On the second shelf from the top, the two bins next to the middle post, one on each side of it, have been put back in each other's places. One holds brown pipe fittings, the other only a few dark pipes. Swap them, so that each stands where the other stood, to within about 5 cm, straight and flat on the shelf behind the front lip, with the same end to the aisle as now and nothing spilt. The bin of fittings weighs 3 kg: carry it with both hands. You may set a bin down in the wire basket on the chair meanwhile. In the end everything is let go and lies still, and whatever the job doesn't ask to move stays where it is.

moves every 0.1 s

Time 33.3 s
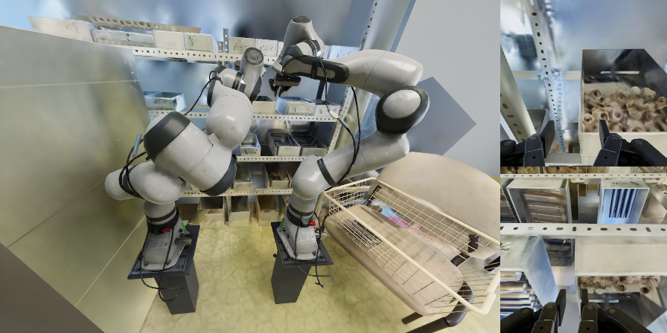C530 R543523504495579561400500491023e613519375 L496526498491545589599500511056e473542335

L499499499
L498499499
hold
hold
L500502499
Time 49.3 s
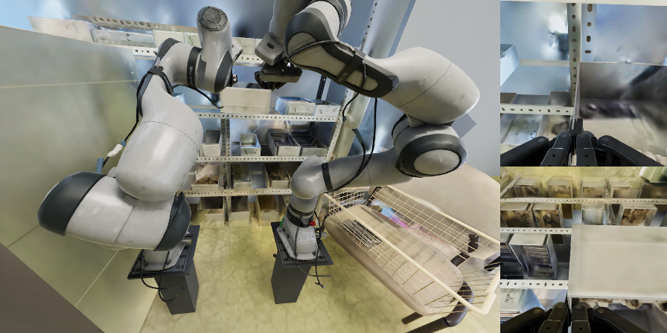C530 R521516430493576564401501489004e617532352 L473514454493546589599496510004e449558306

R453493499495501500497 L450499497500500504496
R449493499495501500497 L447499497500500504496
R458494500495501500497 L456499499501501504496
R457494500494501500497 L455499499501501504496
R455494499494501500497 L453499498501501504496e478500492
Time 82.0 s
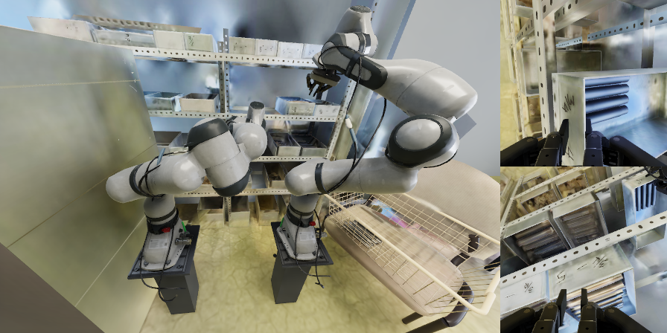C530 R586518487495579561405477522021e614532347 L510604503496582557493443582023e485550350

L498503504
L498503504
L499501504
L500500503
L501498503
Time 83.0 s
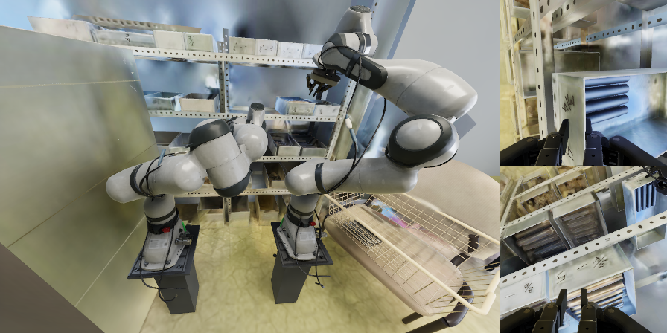C530 R586518487495579561405477522021e614532347 L509605504495581558493442581023e485551349

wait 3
L501499485
L502498470499500499490
L502498467
L500496455
L496496448
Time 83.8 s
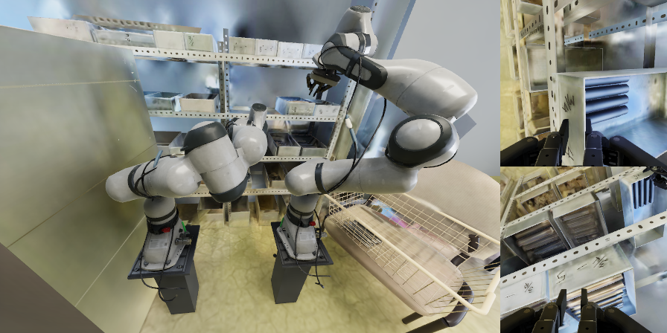C530 R586518487495579561405477522021e614532347 L512604499496581558493442581023e484551345

L493495443
L490497452
L489496451
L487495451
L486494448
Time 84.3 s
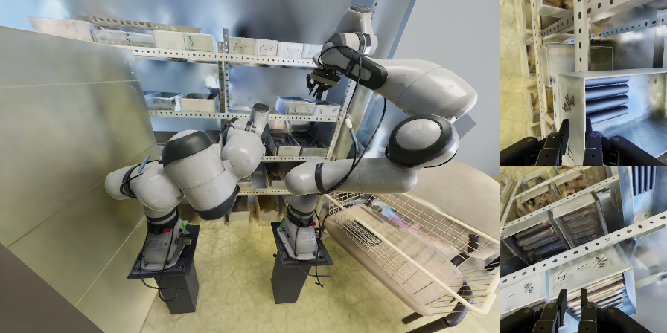C530 R586518487495579561405477522021e614532347 L515602483497581558493442581023e477553332

L486496456
L486496454
L486496453
L485496449
L485497457
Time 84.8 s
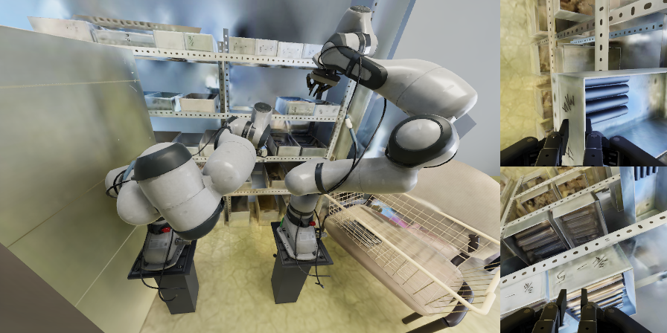C530 R586518487495579561405477522021e614532347 L516599466498581558493442581023e467557319

L484496455
L483496454
L483496450499498502490
L483497459499498502490
L483497457500498503490
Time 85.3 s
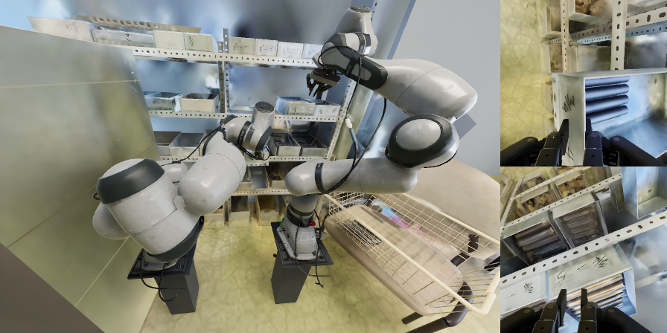C530 R586518487495579561405477522021e614532347 L517596450499581558492442581023e457561309

L482497456499498504490
L482496453499498504490e462513476
L482497461499498504490e466507481
L482497459499498503490
L482497457499498503490
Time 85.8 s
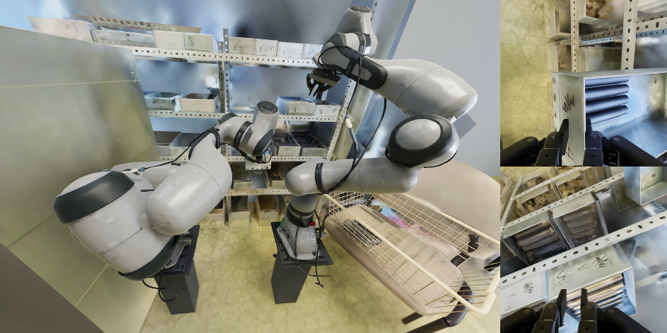C530 R586518487495579561405477522021e614532347 L518594435499581558491442581023e446564303

L481496454498498504490
L481497463499499504490e466502488
L483479466499499505490e471495492
L485462469499498505490
L487443478498498505490
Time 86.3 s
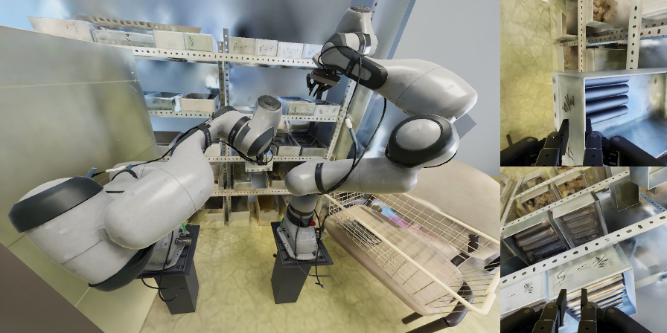C530 R586518487495579561405477522021e614532347 L517586422499581559491441580023e437564299

L492430486498498504490
L496425495498499505490
L498425500497498505490
L500426504496498506490
L501426506495499506490
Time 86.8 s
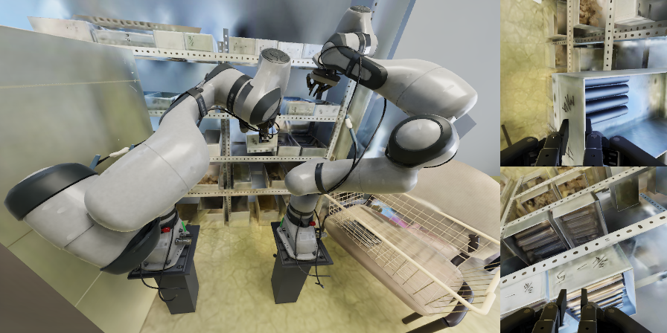C530 R586518487495579561405477522021e614532347 L518557418500578562489438578023e439557303

L502424507494500507490
L502423507493500507490
L502424515493501507490
L502425525493501507490
L499447539493502506490
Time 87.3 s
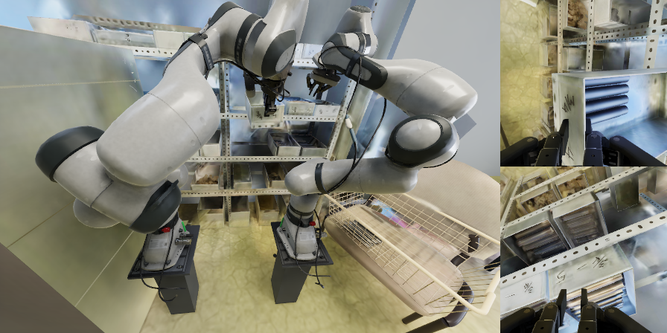C530 R586518487495579561405477522021e614532347 L522530420499578562487438577023e447544312

L497469550493502506490
L494487556493503506490e521467541
L493498544494503507490e515476531
L496503545495503506490
L499505546496504505490
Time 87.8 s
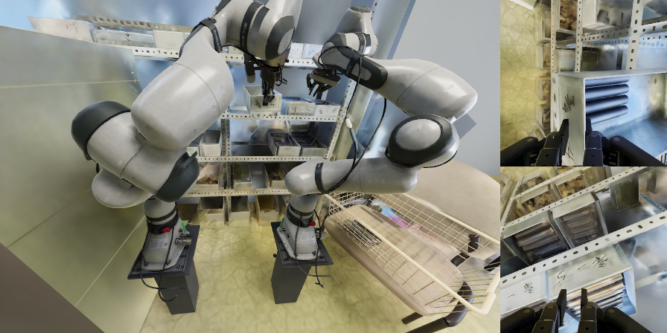C530 R586518487495579561405477522021e614532347 L520524435496580560486440579023e454535323

L500506551497505505490
L499504544497505505490
L498505547496505504490
L498506549496505504490
L498506553496505504490
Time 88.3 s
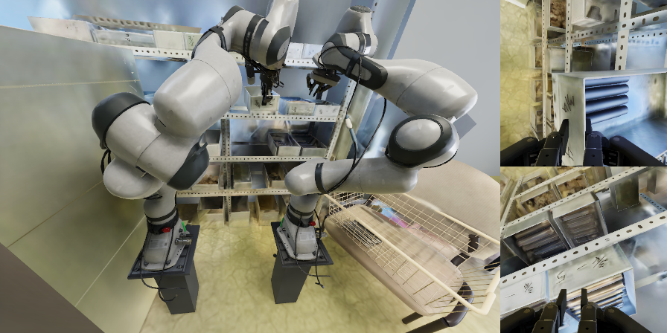C530 R586518487495579561405477522021e614532347 L520526450496580560487440579023e458532329

L499505545496505504490
L499505547496505504490e511484533
L499504548497505504490e511484535
L500504552497505503490
L501504543497505502490
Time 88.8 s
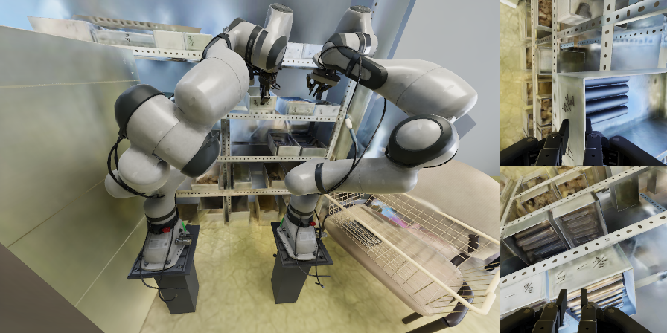C530 R586518487495579561405477522021e614532347 L519528466494580560488440579023e462529337

L501505545496505502490
L501505546496505502490
L502505551496506502490
L501503543496506501490
L501503545496506501490
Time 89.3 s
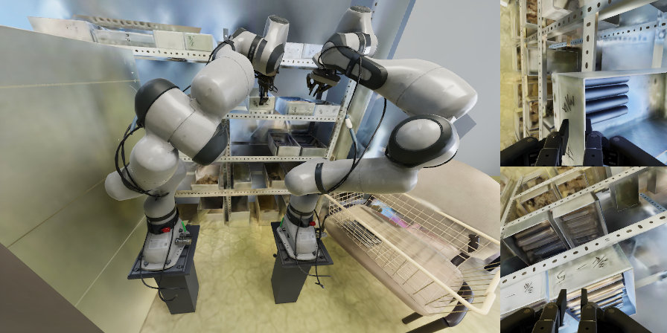C530 R586518487495579561405477522021e614532347 L519531481493580560488440579023e466527347

L501502545496506501490
L502503549496506501490
L502501541496506501490
L501502543496505501490
L500501540497505501490
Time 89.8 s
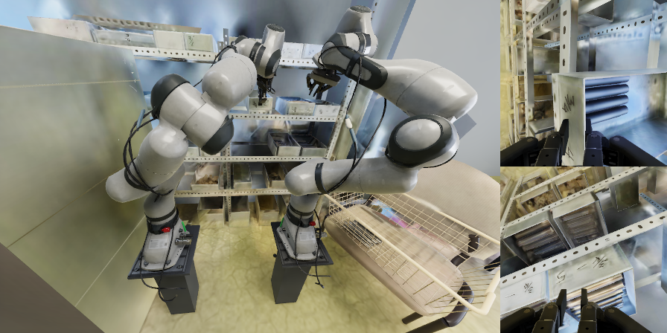C530 R586518487495579561405477522021e614532347 L519533494493580559488441580023e468525358

L501500539497506500490
L501498533497506500490
L501505523495506500490e497494526
L501510514495506500490e497494518
L502510507495506499490
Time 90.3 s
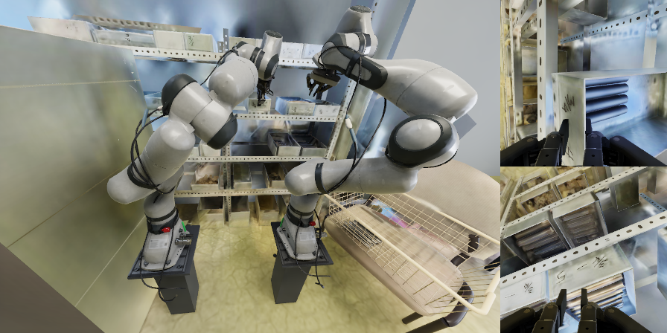C530 R586518487495579561405477522021e614532347 L518537505492581558489441580023e470525367

L504507503495506499490
L504506502495506498490
L502507502495506498490
L501508503495505498490
L500509503495505498490
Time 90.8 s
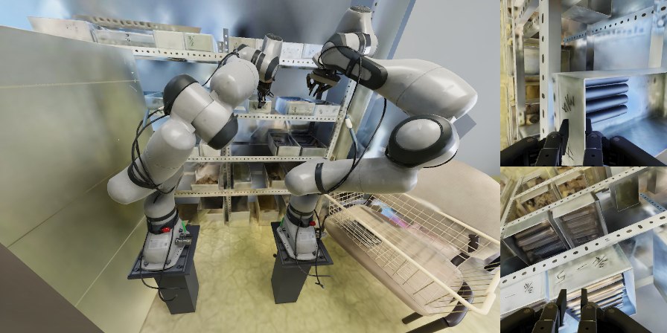C530 R586518487495579561405477522021e614532347 L519539505492582557489443581023e471525367

L500510503495505498490
L500508502495505498490
L500508502495506499490
L500508501495506499490
L500507501495506499490
L500507501495506499490
L500507501495506499490
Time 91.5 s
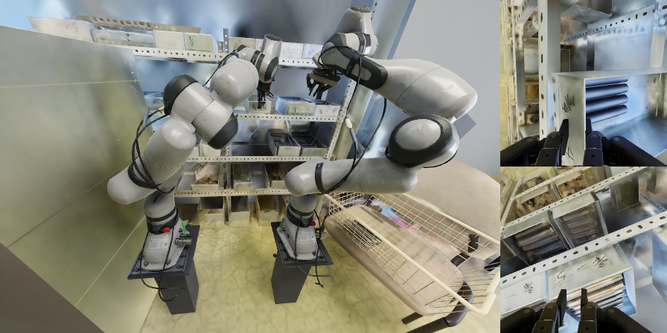C530 R586518487495579561405477522021e614532347 L519540506493582556489443582023e471525368

L500508501496505499490
L501507500496503499490
L501507498497502499490
L502507498
L502507497
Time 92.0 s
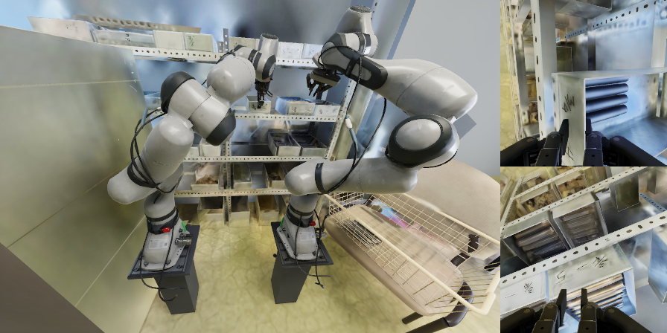C530 R586518487495579561405477522021e614532347 L519540507496584554493445583023e469523369

L502507497
L502507497
L502507497
L502507497499499500540
L502507497499499500540
L502507497499499500540
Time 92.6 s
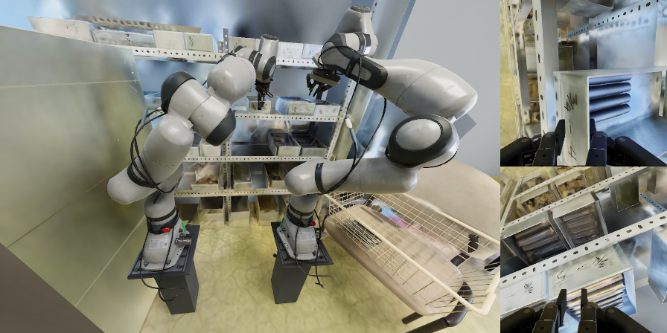C530 R586518487495579561405477522021e614532347 L519541506496584554493446584032e469523369

L499503499499498500540
L496497500500498500534
L496495501501499500525
L496495500501499500516
L497495500501499500507
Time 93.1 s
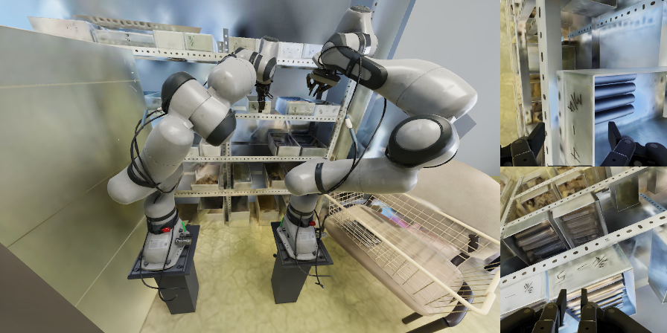C530 R586518487495579561405477522021e614532347 L520542506496585553492447584075e469523369

L498496499
L499497499
L500498498
L501499498
L501499498
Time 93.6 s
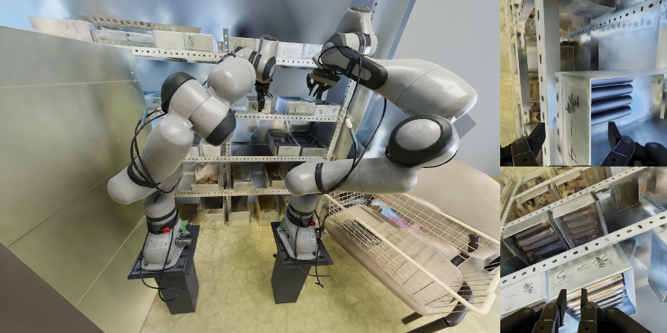C530 R586518487495579561405477522021e614532347 L519542506496584554492446584075e469523369

hold
hold
L500487490
L501474482
L502464463
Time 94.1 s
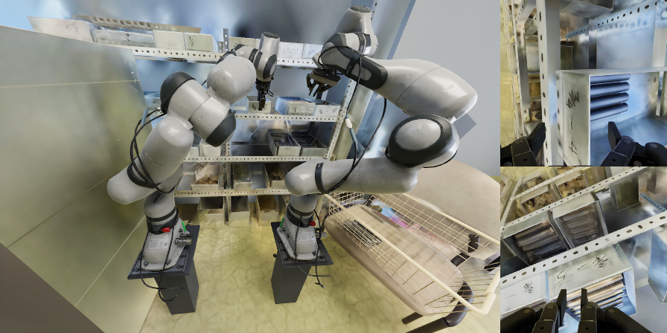C530 R586518487495579561405477522021e614532347 L520538504496584555492445583075e469523367

L503459447
L501469450
L499481461
L495493476498499503500
L492500486498498503500
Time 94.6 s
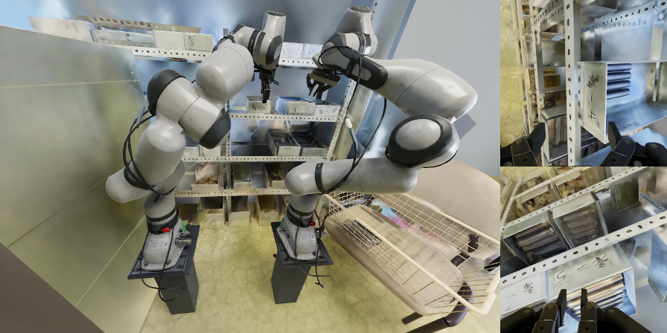C530 R586518487495579561405477522021e614532347 L523527489499584555492445583075e466522360

L490502491498498503500
L490502491498498503500
L491502490498498503500
L491502489498498503500
L491502491499499503500
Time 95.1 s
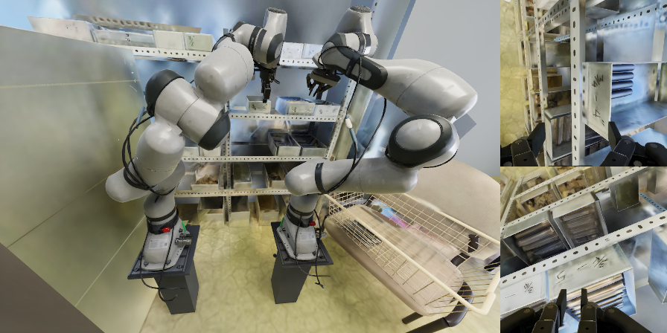C530 R586518487495579561405477522021e614532347 L523526485499584554492446583075e466522358

L491503494499499503500
L490504497499499503500
L489506499498498503500
L489507500498498503500
L489507500498498503500
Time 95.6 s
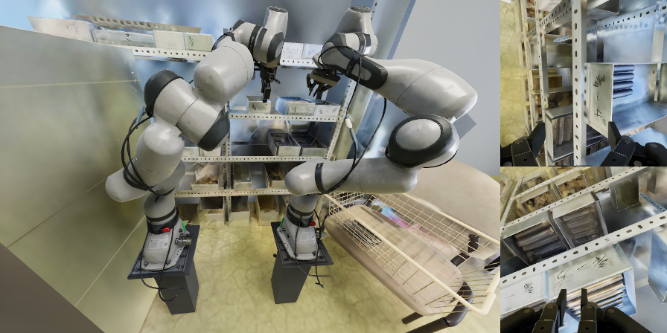C530 R586518487495579561405477522021e614532347 L523526484498584555492445583075e466523357

L491505500498499502500
L495503499
L498502499
hold
hold
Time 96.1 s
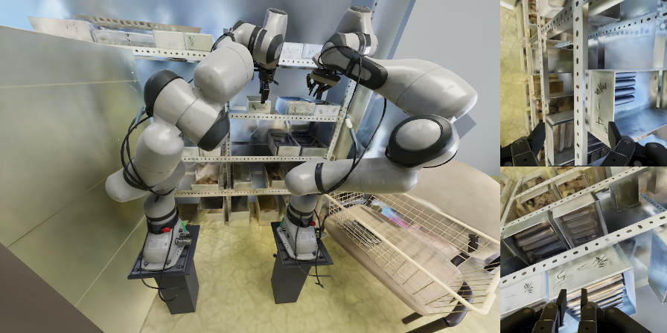C530 R586518487495579561405477522021e614532347 L521527484495584554492446584075e466523357

hold
hold
hold
hold
hold
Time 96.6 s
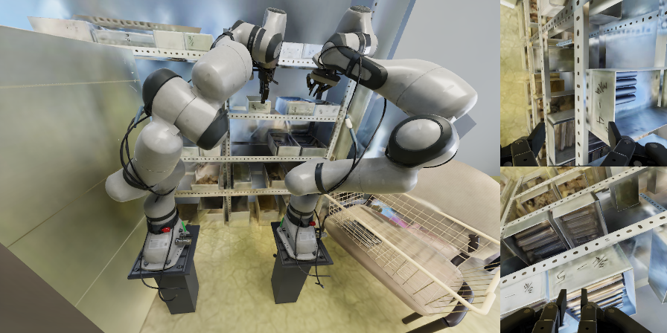C530 R586518487495579561405477522021e614532347 L521527484496585553492447584075e465522358

hold
hold
hold
hold
hold
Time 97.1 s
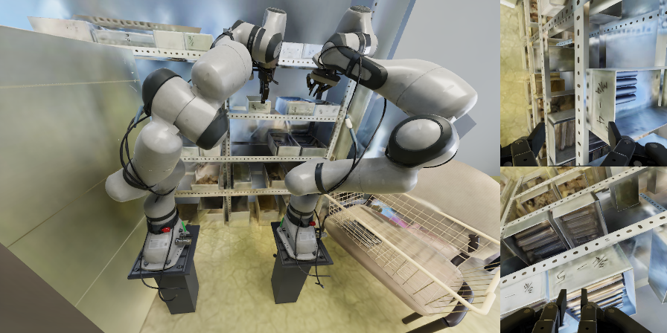C530 R586518487495579561405477522021e614532347 L521527484496585553492447584075e465522358

hold
hold
hold
hold
hold
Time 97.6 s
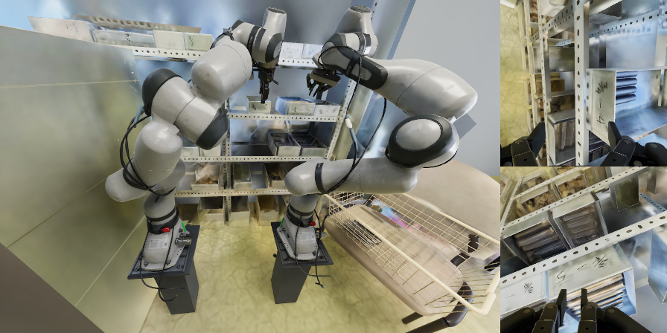C530 R586518487495579561405477522021e614532347 L521527484496585553492447584075e465522358

hold
hold
hold
hold
hold
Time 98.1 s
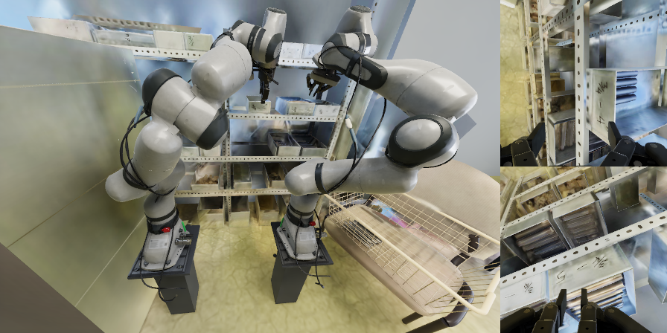C530 R586518487495579561405477522021e614532347 L521527484496585553492447584075e465522358

done
